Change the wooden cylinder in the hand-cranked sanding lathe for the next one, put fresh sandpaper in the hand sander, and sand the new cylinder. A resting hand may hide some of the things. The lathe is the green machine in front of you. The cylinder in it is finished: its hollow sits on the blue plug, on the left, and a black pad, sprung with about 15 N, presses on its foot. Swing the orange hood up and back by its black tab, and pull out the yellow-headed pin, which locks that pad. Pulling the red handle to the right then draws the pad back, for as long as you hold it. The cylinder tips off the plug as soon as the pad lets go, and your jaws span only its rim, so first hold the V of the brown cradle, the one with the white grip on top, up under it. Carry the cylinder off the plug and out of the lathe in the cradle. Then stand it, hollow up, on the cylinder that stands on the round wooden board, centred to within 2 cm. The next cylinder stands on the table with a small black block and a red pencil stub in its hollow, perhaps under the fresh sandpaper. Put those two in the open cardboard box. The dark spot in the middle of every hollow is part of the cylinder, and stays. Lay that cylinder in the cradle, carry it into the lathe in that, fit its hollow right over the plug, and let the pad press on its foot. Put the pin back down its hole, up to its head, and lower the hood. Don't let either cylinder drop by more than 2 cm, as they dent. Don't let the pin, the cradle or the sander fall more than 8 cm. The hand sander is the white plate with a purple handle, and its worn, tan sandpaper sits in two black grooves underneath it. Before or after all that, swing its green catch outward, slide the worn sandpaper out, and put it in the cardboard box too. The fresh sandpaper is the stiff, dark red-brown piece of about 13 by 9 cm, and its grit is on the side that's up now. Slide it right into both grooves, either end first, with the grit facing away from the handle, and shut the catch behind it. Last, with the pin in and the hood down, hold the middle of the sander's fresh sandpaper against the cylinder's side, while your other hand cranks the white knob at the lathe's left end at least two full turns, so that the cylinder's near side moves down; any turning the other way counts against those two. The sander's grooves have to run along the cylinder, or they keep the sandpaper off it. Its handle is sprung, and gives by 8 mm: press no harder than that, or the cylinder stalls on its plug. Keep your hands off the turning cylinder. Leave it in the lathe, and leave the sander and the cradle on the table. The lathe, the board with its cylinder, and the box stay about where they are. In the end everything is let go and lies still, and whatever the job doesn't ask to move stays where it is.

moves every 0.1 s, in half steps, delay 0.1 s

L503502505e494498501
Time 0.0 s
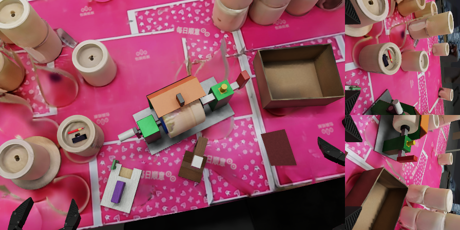C576 R607696292449558564578499563108e609670170 L420698245502557582600501497108e458657117

L509506516503504503500e476496498
L521514534505510503500e451490501
L533528543505514503500e427484504
L548538548508516502500e412478508
L564550542506516499500e402472516
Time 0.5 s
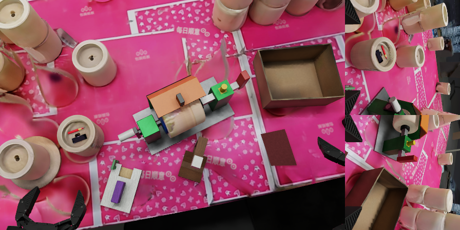C576 R607696292449558564578499563108e609670170 L425702254507551586599506489108e444653119

L576564528503516497500e394466524
L584574509501516496500e391464536
L585584487497514495500e393462545
L582590464493512494500e401462555
L570590445489508493500e410464561
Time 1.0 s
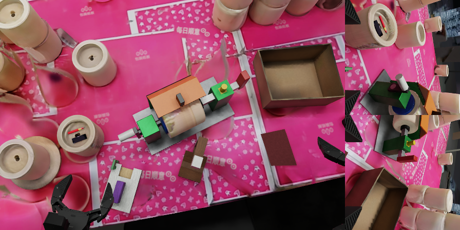C576 R607696292449558564578499563108e609670170 L442716257516549586598505479108e421646126

L556584429487506495500e422468562
L540574423486506499500e435472561
L527560428486506499500e448476554
L516544440490504500500e464484541
L507528461494502501500e480492526
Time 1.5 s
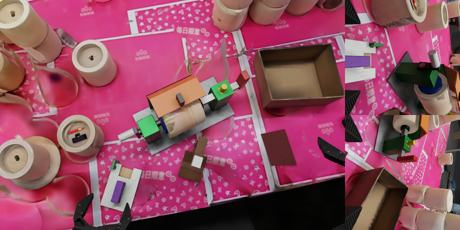C576 R607696292449558564578499563108e609670170 L452733242521555581597500475108e403639140

L505514481e491496510
L501504496
hold
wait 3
L500502502
L501504504500500500483
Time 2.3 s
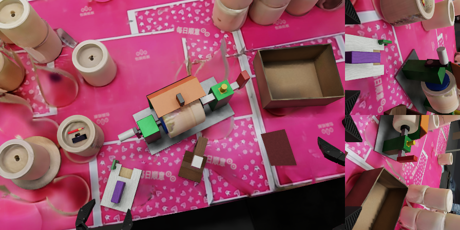C576 R607696292449558564578499563108e609670170 L453735239521557579597500474108e401638143

L503506505500500500483
L503508507500500500471
L503508507500500500478
L502510511500500500475
L504512511500500500483
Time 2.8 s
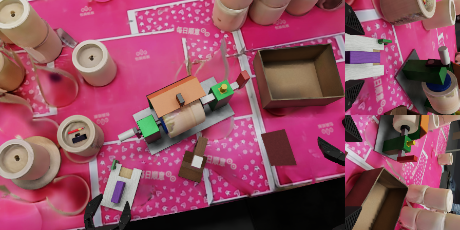C576 R607696292449558564578499563108e609670170 L454737241522557579596500474075e402641143

L503514515500500500486
L505514515500500500492
L503512513
L504510511
L502510509
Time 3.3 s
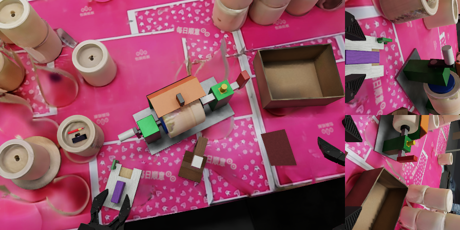C576 R607696292449558564578499563108e609670170 L454740243522557579596500474061e404645142

L501506504
L501506504
L503506505
L503508507
L503506505
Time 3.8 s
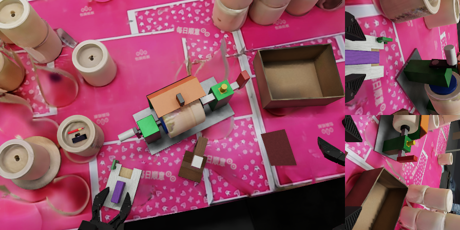C576 R607696292449558564578499563108e609670170 L455742245522557579596500474061e405647142

L501504504500500500460
L500502502500500500460
L500500500500500500460
L500500498500500500466
L500500498500500500477
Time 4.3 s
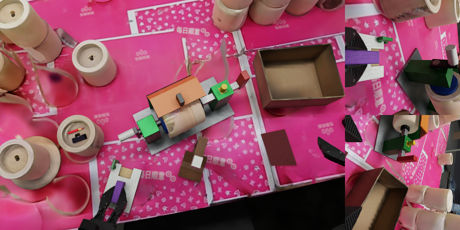C576 R607696292449558564578499563108e609670170 L455743246522557579596500474024e406648142

L500500500500500500477
L500500500500500500477
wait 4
L500490500
L500480500
L496452501
L492432500
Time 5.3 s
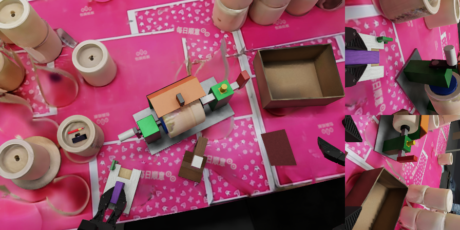C576 R607696292449558564578499563108e609670170 L454739245521558579597500474024e404643142

L481416495
L469412491
L458412486
L446412485
L455434492
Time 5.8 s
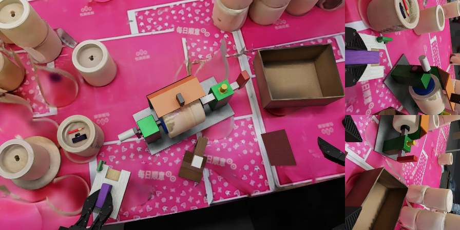C576 R607696292449558564578499563108e609670170 L446720243522558578596499473024e401626140

L471454499
L489478502
L497490503
L501494502
L503494503
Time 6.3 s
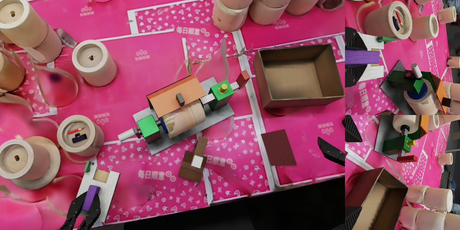C576 R607696292449558564578499563108e609670170 L441713242521558579596500474024e407619133

L503496503
L501496502
L502496500
L502496500
L501496502
L503496503
L503496503
L501496502
L501496502
L503496503
L501496502
L501496502
L501496502
L501496502
L501496502
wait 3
L504492509504502501490e500504500
L514470530514510503490e498516501
L528440556527520506490e497528503
L542412574540530511490e494542507
